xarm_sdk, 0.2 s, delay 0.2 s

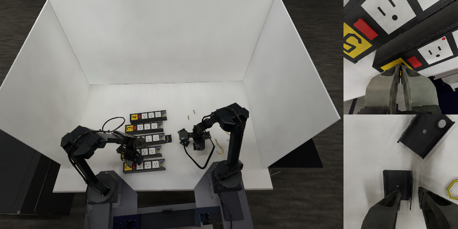R 226 -207 23, -2 -1 -100, 100 -5 -2, 21. L 129 192 58, -29 21 -93, -59 -81 0, 0. Camera -155 -35 1071, 49 -3 -87, -10 -99 -2
right.set_servo_cartesian([226.3, -206.6, 22.9, -178.8, 0.5, 87.1])
right.set_gripper_position(264)
left.set_servo_cartesian([129.4, 192.4, 57.5, 179.8, 21.0, -36.1])
left.set_gripper_position(0)

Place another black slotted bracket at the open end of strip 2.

right.set_servo_cartesian([228.2, -205.8, 20.8, -179.0, 0.5, 86.7])
right.set_gripper_position(273)
left.set_servo_cartesian([124.8, 196.1, 55.4, 179.8, 21.8, -35.9])
